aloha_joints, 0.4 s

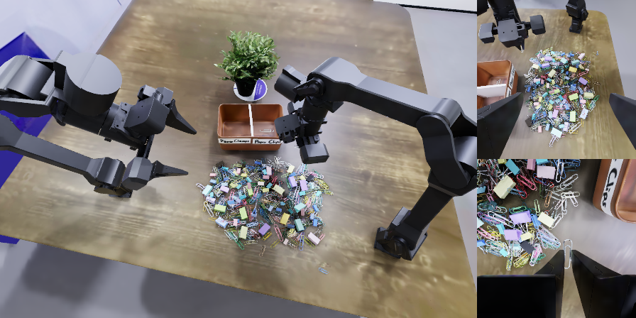R joints -20 110 94 -77 0 -53, 201 -114 117, -2 -3 -100, 95 31 -3, 5. L joints -1 52 67 -55 -1 1, 30 138 292, 10 -77 -64, -99 -11 -2, 86. Camera -152 -6 675, 43 10 -90, 20 -98 -1
[-0.015, 0.912, 1.178, -0.955, -0.017, 0.010, 1.00, -0.355, 1.914, 1.646, -1.346, 0.003, -0.923, 0.06]

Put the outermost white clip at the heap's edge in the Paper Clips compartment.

[-0.015, 0.912, 1.178, -0.955, -0.017, 0.010, 1.00, -0.392, 2.334, 2.282, -1.465, 0.004, -0.852, 0.00]
